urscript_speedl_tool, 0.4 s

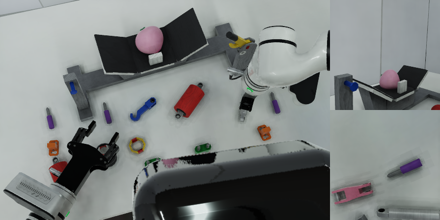R 185 874 382, 5 98 21, -24 21 -95, 0. L -128 803 266, 45 17 88, 89 0 -45, 47. Camera 922, 0 93 37, 100 0 0

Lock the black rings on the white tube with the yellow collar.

speedl(in_tool([0.019, -0.007, 0.039, 0.00, 0.00, 0.00]), a=5) # right
rq_move(255) # right
speedl(in_tool([0.000, 0.000, 0.000, 0.00, 0.00, 0.00]), a=5) # left
rq_move(33) # left
